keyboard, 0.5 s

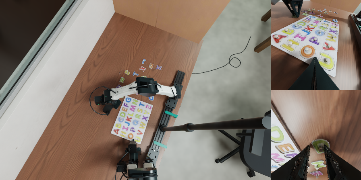R -149 1099 219, 1 100 -2, -84 2 54, 36. L -8 1097 -47, 1 47 88, 99 -13 6, 0. Camera 1115, 0 96 29, 100 0 0

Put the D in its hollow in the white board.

R> f1 w2 L> s1
